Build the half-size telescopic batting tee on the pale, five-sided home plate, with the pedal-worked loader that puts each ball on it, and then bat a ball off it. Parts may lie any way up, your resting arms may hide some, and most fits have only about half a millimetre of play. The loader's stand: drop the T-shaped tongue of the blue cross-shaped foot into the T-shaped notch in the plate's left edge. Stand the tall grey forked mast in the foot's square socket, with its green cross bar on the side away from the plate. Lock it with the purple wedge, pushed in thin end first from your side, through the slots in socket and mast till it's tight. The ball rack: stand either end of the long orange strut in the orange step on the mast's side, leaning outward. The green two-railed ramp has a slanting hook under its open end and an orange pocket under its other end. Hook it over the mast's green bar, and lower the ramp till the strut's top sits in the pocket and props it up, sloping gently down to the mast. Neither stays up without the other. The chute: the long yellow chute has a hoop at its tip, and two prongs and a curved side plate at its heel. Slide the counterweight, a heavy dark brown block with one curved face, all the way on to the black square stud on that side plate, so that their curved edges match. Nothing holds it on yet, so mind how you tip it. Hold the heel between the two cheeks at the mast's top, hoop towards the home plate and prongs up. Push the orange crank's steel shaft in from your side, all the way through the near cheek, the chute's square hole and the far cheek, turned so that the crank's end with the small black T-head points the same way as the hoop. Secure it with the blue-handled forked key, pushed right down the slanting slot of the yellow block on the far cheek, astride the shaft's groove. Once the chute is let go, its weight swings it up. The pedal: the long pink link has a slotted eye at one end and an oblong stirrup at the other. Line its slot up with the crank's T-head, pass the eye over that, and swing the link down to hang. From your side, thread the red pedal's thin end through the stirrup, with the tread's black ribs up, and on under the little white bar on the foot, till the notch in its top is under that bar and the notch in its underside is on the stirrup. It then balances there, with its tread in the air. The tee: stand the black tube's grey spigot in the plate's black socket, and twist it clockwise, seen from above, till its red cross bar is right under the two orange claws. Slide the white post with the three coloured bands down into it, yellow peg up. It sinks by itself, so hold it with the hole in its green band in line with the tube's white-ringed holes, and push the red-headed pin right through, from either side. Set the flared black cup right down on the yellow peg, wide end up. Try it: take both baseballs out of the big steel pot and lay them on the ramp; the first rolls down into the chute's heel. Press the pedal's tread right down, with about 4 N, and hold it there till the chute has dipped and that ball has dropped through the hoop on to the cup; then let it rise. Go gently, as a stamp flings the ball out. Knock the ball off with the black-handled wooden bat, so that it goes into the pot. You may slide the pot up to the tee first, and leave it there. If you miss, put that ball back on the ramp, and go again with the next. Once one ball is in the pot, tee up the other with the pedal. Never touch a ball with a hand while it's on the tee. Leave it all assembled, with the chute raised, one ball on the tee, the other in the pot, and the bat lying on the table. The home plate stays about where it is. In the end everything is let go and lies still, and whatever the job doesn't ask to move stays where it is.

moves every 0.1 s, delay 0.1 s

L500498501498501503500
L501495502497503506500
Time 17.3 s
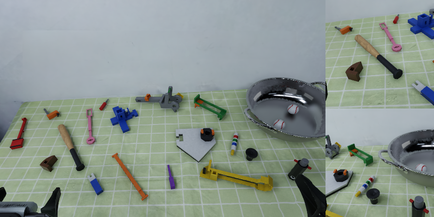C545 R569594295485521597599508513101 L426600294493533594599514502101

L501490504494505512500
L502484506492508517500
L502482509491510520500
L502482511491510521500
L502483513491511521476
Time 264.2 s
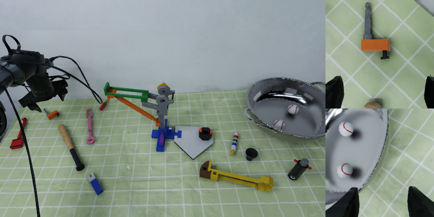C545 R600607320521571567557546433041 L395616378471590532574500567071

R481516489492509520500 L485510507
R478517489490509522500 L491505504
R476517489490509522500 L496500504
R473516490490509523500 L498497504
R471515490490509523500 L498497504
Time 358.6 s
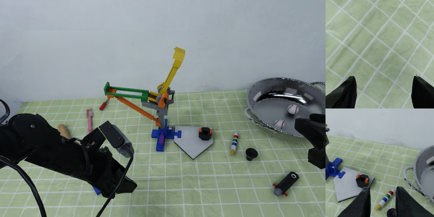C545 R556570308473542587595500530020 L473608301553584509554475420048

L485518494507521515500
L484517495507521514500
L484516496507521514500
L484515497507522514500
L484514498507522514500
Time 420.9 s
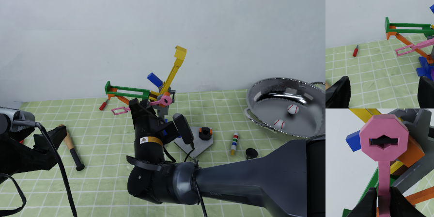C545 R483592347488512599532595493010 L443569309518540590598504479059

R498501502
hold
hold
hold
hold
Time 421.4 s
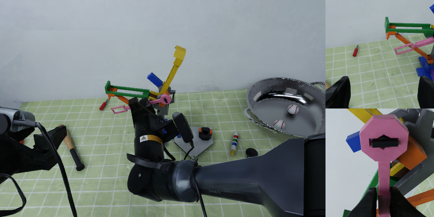C545 R483592348488511599532595493010 L443569309518540590598504479059

hold
R500501500
R500502501
R500502501
R500502502
R500502503
R501502503
R500502502
R501502501
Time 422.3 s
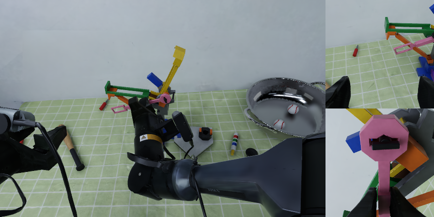C545 R482592348487511599532594494010 L443569309518540590598504479059

R501502501
R501502501
R501502501
R501502501
R501502501
R501502501
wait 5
R501502500499501498492
R501503499499501496492
R502505499499501492492
R502506499498500489492
R503507499498500487492
R504507499497501485492
R505508498497501484492
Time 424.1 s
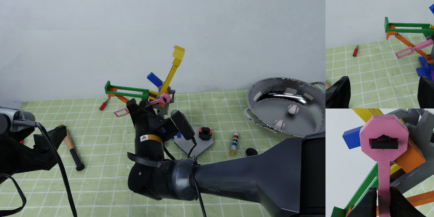C545 R483593348488514598543590493010 L443569309518540590598504479059

R505509498497501482492
R505508498497501482492
R506508498497500481492
R506508497497500481492
R506508497497500481492
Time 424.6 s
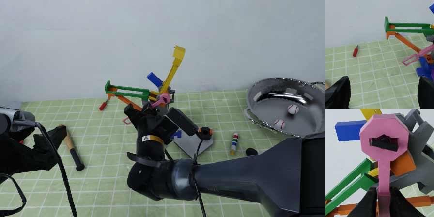C545 R485596348491519598562578490010 L443569309518540590598504479059

R507508497497501481492
R508507496497501481492
R508507496497501481492
R508506497497501481492
R509506497497501481492
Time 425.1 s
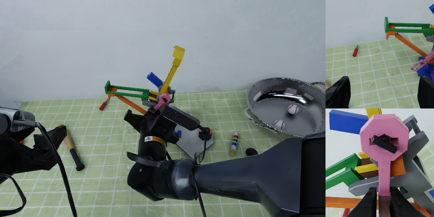C545 R487599348497524597581557489010 L443569309518540590598504479059

R509506496497501481492
R509506496497501481492
R509505496497501481492
R510504496497501481492
R510504496497501481492
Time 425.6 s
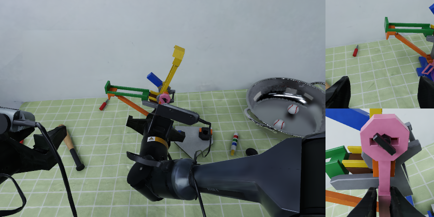C545 R491601347503528596593534488010 L443569309518540590598504479059

R509504497497501482492
R509503496498501483492
R508503496498501484492
R508502497498501485492
R507502497498501488492
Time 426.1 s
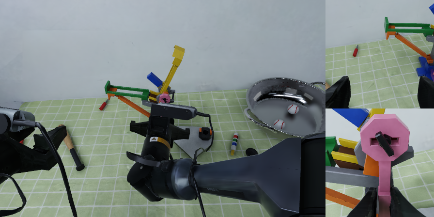C545 R494602347509529595599512487010 L443569309518540590598504479059

R506502497498501490492
R504502497499501494492
R502502497499501497492
R502502497
R502501497
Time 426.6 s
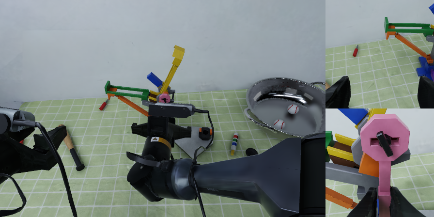C545 R495602347511529595599503488010 L443569309518540590598504479059

R502501497
R501501497
R500501498
hold
hold
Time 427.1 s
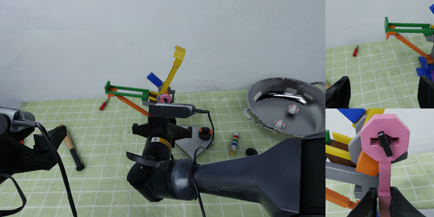C545 R496602346512530595599502487010 L443569309518540590598504479059

hold
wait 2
R499500500500500500522
R499500500500500500522
R500500500500500500516
R500497500
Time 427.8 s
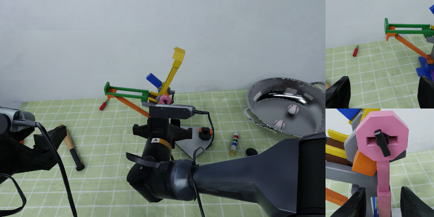C545 R496603346513530594599501486028 L443569309518540590598504479059

R499496500
R499497500
R499497500
R500497500
R500497500
R500497500
R500498500
R500498500
R500498500
R500498500
hold
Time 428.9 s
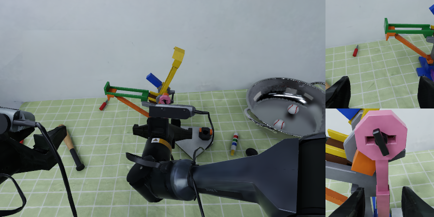C545 R496603346513530594599501486030 L443569309518540590598504479059

hold
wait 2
R499498495 L494500509501497502500
R498497490 L487501517501494503500
R499496484500499499500 L478502527502491505500
R501497480500498499500 L473501532503490506500
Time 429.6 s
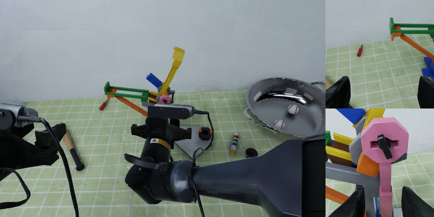C545 R495601345512529595599502487030 L441570312513540591598506483059

R502498479 L470500534503489507500
R503499485 L480498524503493506500
R505499485499496500500 L479498523503494505505
R508499482499491500500 L475499525504493505505
R509498479499488500500 L469501530504492506500
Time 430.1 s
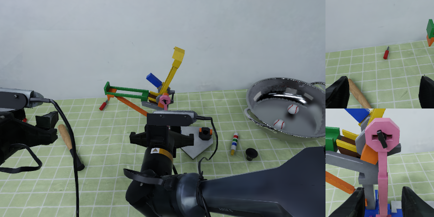C545 R496599338508529595600500491030 L430573323499540592599514496062

R503499485499490501500 L478498522503494504500
R503499485499488501500 L478499521503495504500
R505499483499486501500 L474504523502494504500
R508499479498484500500 L468505526503494505500
R504500484498488500500 L477501519503496505500
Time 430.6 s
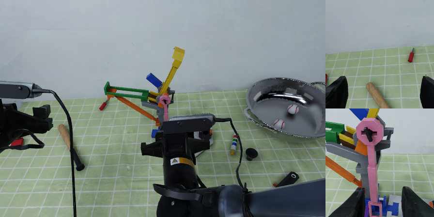C545 R500596331493529596600500507030 L419578333487540591598519506064

R504501485498489501530 L477503518503497504500
R507502485498489502530 L474506519503497504500
R510503483497488504516 L469510522502496504500
R506504487498491503500 L478506516502498503500
R506507491496495506500 L477507515502498502500
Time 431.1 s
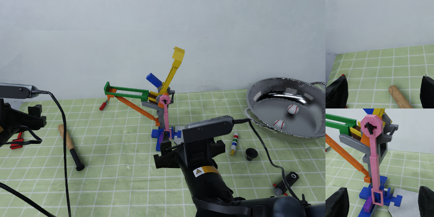C545 R503595324477529593597502523060 L408584340479539589596525512064

R508510495494498509500 L474511515502498502500
R511512496493499512500 L469516516502498502500
R509511498494500509500 L478510512
R509511498494500510500 L479511511502499500500
R510512498493501511500 L476514510
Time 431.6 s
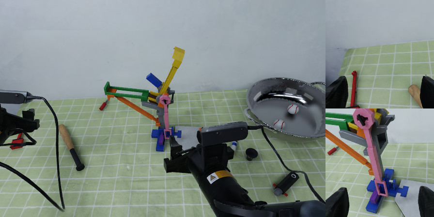C545 R506596322471531591596515525060 L398591344475540588595527515064

R512514498492501514500 L471520510502499499500
R509511498493501510500 L479513508
R509511498493501510500 L480515506502500499500
R511512498493501511500 L478518505503500498500
R513514498492502513500 L473524504503499497500
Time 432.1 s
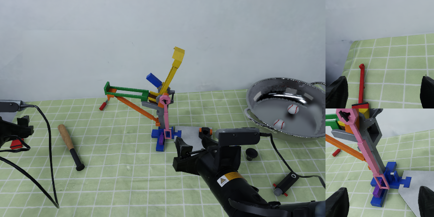C545 R510599321467533589592532522060 L387601347474540588595526517064

R510512498494501510500 L481516504503500498500
R509511498494501510500 L482516501503500497500
R511512498493501511500 L481520499503501495500
R513513498492502513500 L477527497503500494500
R510511498493501509500 L484518499503501496500
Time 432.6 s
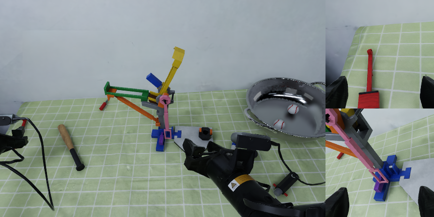C545 R514602321464533587586547518060 L379611346474541588596521519064

R509511498494501509500 L487516497504500495500
R509511498494501509500 L488515496504501495500
R510511498494502510500 L488516495504500494500
R510509499495502508500 L490513496504500495500
R509507499496502507500 L492510498504500496500
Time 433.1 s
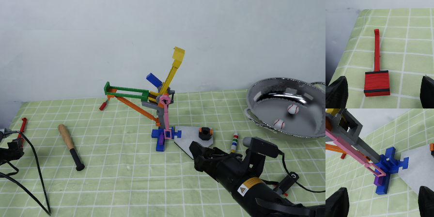C545 R517606320460534585578561512060 L372622343477541588597512520064

R507505500497501504500 L495504500503501498500
R506504500498501504500 L496503500503501498500
R506504501498501503500 L496502500503501498500
R506504500498501503500 L496503499503501498500
R506504500498502503500 L497503499503501498500
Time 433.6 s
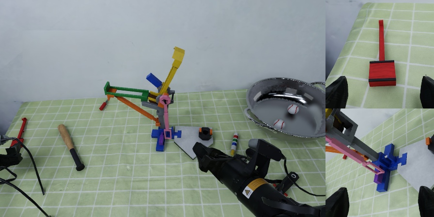C545 R519607319458535584574567510060 L369626341478539589598508521064

R506505500498502503500 L497503499503501497500
R507504501498502503500 L497503499503500497500
R506504501 L498501500
R505504501 L499498502
R504503501 L499497502
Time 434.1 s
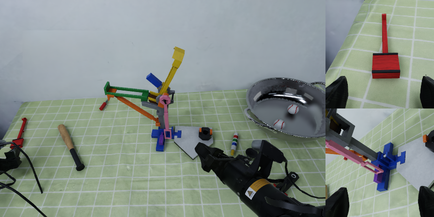C545 R520607319457535583571570507060 L368628340479538590598504521064

R504503501 L500497502
R504503500 L500497502
R504503501 L500496502
R503503501 L500497502
R502502500 L500498502
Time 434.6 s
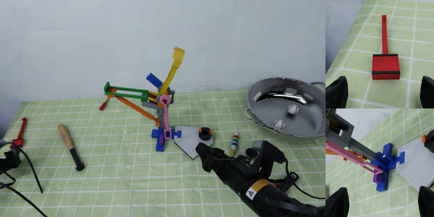C545 R521608319457535584571570507060 L368628340479538590598503521064

R501502500 L499498501
R501502500
R501502500
hold
hold
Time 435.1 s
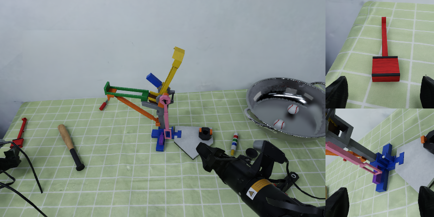C545 R521608319458535584571570507060 L368628340479537590598503521064

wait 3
L500504505500500500492
L499507510500500499492
L499511516
L499513518501499498500
L499513516
L499511513
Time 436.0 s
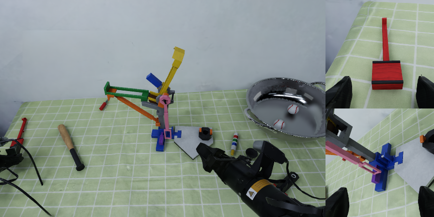C545 R521608319458535584571570507060 L367630345480537591598503521056

L499508511
L499506510
L500506510
L500506509
L500506508
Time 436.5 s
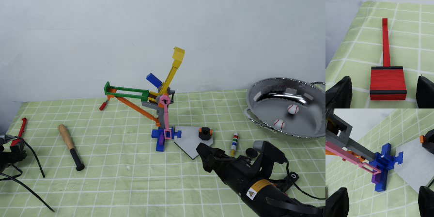C545 R521608319458535584571570507060 L366632349479535591598502521056

L500507506
L500507506
L501507504
L501506502
L501506500
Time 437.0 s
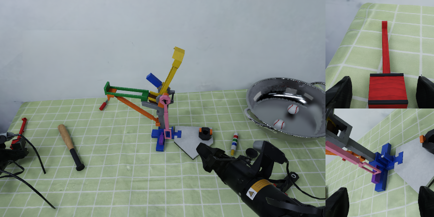C545 R521608319458535584571570507060 L366633351479535591598502521056

L501506500
L501506500
L501505500
L501504500
L501503500
hold
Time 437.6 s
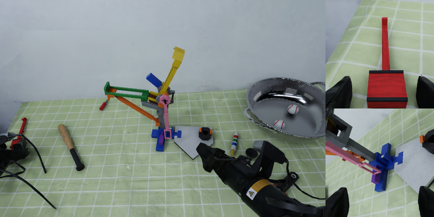C545 R521608319458535584571570507060 L366634351479536591598502522056

hold
hold
hold
L500500500500500499460
L500500500500500499460
L500500500500500499460
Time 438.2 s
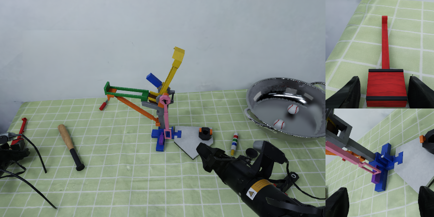C545 R521608319458535584571570507060 L366634351479537591597501522037

L500500500500500500467
L500500500500500500467
L500499500500500500467
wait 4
R504499500 L502494498
R508499499 L503488496
R515498498 L509478492
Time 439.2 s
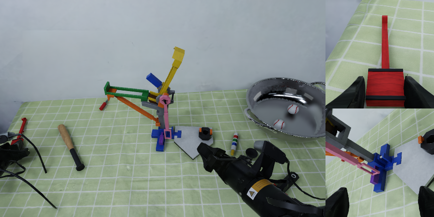C545 R521608319458535584571570506060 L366634351479537590597501523033

R519494496 L514470489500501500490
R515493496 L526471493498503499490
R510495496 L534475498497505498490
R506496496 L539481501496506498490
R502497497 L541484501495506498490
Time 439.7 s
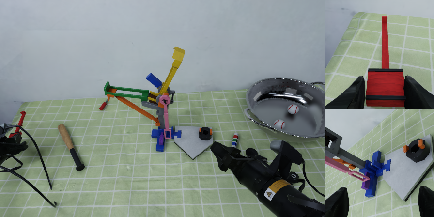C545 R530608319460535585571570505060 L373623349481539590598501521033

R499498497 L543486500495506498490
R497498497 L545487500495506498490
R497498497 L534491499496505499490
R497498497 L533491497496504499490
R497499498 L536491495496504498490
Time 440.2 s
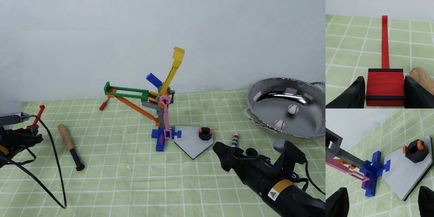C545 R530607319459535584571570505060 L388617350489544589599500513033

R498500499 L542490494495505498490
L531493495496503498490
L530494493496503498490
L534494491495503498490
L540493489494504498490
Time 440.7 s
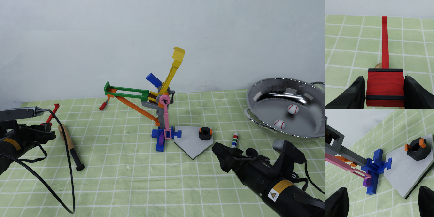C545 R530607318458535584571570506060 L403613349495550587600499506033

L531495491496503498490
L530496489496502498490
L534496487495503498490
L540495485494503497490
L531497488495502498490
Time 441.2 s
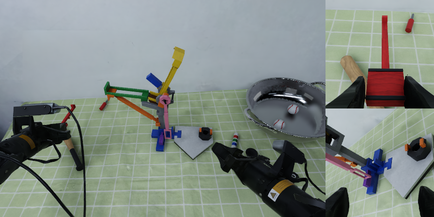C545 R530607318458535584571570506060 L418609345501555583600498500033

L530498486494502498490
L533498484493503498490
L538497481493503497490
L530498484494503499490
L530498484494503500490
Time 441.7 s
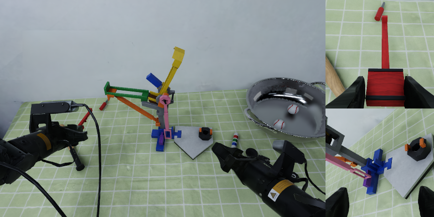C545 R530607318458535584571570506060 L432607340506562578600496496033

L532498482493502499490
L537496481492503498490
L526495488495501498490
L526493488495501499490
L531492486494502499490
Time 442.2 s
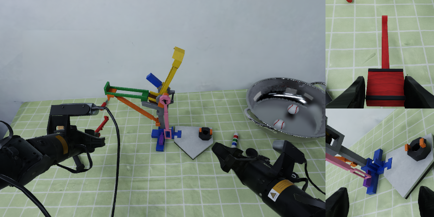C545 R530607318458535584571570506060 L445607333509569572600494493033

L532492485494502499490
L533492484494502500490
L535491483493501500490
L528492487495501500490
L528492487495501501490
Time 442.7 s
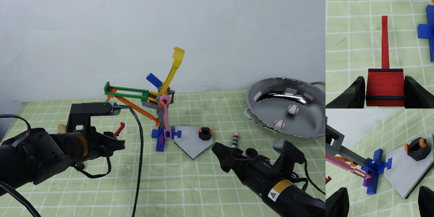C545 R530607318458535584571570506060 L459604327511576564599493491033

L531492485494501502490
L525494489495501502490
L525496487494500502490
L530496484493500502490
L524497487495500502490
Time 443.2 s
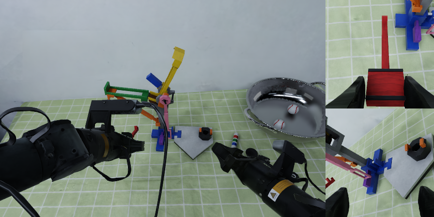C545 R530607318458535584571570506060 L471601321511580559599494489033

L525497486495500503490
L529498483494500503490
L525498486495500503490
L525498486496500503490
L525499486496500503490
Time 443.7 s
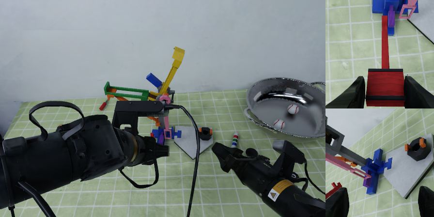C545 R530607318458535584571570506060 L482599315509584553599496489033

L522500488496500503490
L517503498497500503490
L513505506
L508505507
L506505508
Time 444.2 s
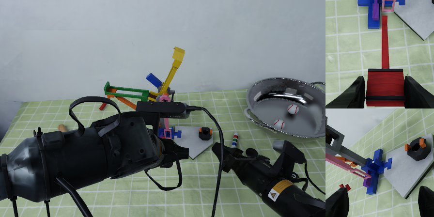C545 R530607318458535584571570506060 L490599313507586550599499489033

L504505510
L504505511
L504504511
L504502510
L504502510
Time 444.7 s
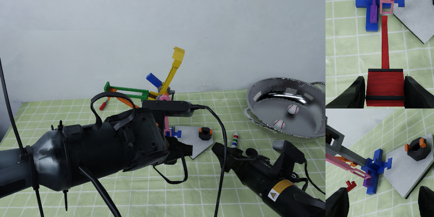C545 R530607318458535584571570506060 L492601316505587549599500490033

L504503510
L504503510
L503502507
L503500505
L502500504
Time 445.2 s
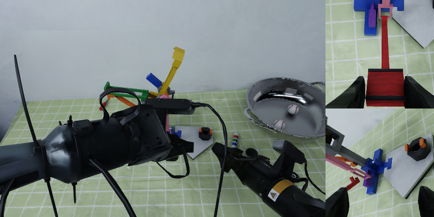C545 R530607318458535584571570506060 L493602318505587549599500490033

L502500504
L502500504
L502500504
L501500503
hold
hold
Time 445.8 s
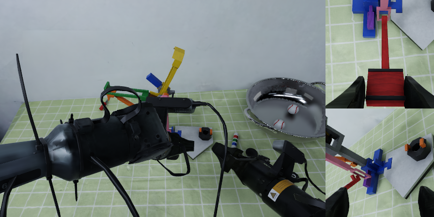C545 R530607318458535584571570506060 L493602319506587549599500489033

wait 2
L500503502
L500505505500501501490
L501508509
L501510512500501502490
L502511515
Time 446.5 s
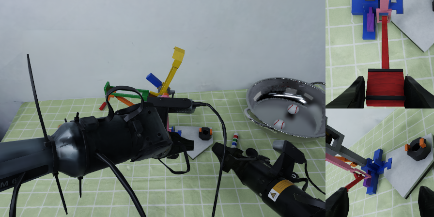C545 R530607318458535584571570506060 L493604321505587549599500488033

L502510515
L502506511
L502504509
L502503509
L501503509
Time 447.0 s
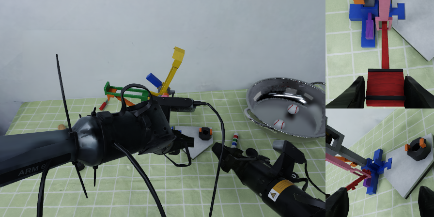C545 R530607318458535584571570506060 L494607325505587549599501488033

L501503509499501500490
L501502506
L501502506
L501503505
L501502505
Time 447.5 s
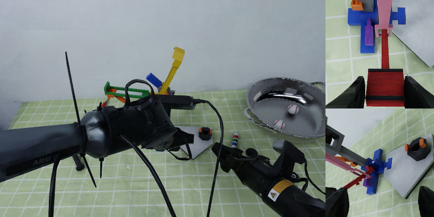C545 R530607318458535584571570506060 L494609329505588548599501487033

L501501503
hold
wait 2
L501500501
L501501502
L501501503
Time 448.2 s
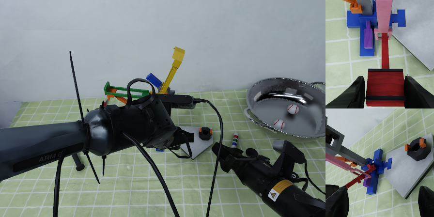C545 R530607318458535584571570506060 L494610330505588548599501487033

L500502503
L500502503
L500503503
L501502503
L501502503
